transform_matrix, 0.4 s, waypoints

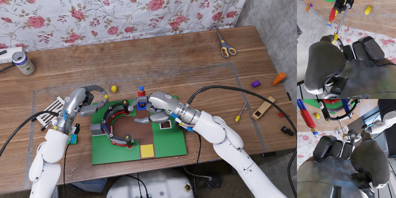R 446 28 262, -4 81 -58, -96 -20 -21, 30, tips -67 -145 225, -65 -184 227, -24 -140 128, -9 -151 127, 10 -155 115. L 553 127 230, 12 -85 -51, 99 14 0, 11, tips -62 162 204, -63 183 206, -31 151 116, -11 156 108, 6 158 101. Camera 112 38 1037, 45 -8 -89, -17 -98 0
right matrix: 0.287 -0.957 -0.043 0.446 -0.550 -0.202 0.811 0.028 -0.784 -0.209 -0.584 0.262; gripper: 0.030; thumb: -0.067 -0.145 0.225; index: -0.065 -0.184 0.227; middle: -0.024 -0.140 0.128; ring: -0.009 -0.151 0.127; little: 0.010 -0.155 0.115
left matrix: -0.069 0.991 0.118 0.553 0.506 0.136 -0.852 0.127 -0.860 0.001 -0.511 0.230; gripper: 0.011; thumb: -0.062 0.162 0.204; index: -0.063 0.183 0.206; middle: -0.031 0.151 0.116; ring: -0.011 0.156 0.108; little: 0.006 0.158 0.101

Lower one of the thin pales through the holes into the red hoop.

right matrix: 0.289 -0.956 -0.043 0.445 -0.550 -0.203 0.810 0.028 -0.784 -0.210 -0.584 0.262; gripper: 0.033; thumb: -0.067 -0.146 0.225; index: -0.064 -0.184 0.227
left matrix: -0.069 0.991 0.117 0.553 0.507 0.136 -0.851 0.126 -0.859 0.001 -0.511 0.218; gripper: 0.004
